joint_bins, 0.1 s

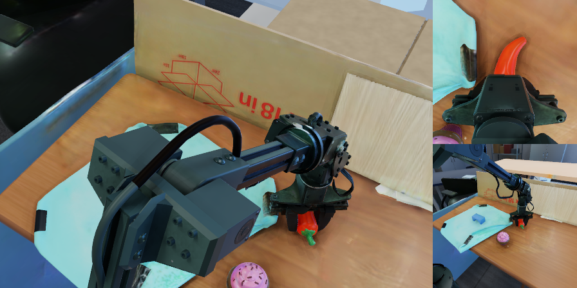R joints -10 23 9 -1 56 -44, 349 -61 17, 1 0 -100, 57 -82 0, 26. Camera 3 -141 569, 54 35 -76, 54 -84 0

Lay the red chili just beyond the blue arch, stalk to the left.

128 124 126 128 133 128 76
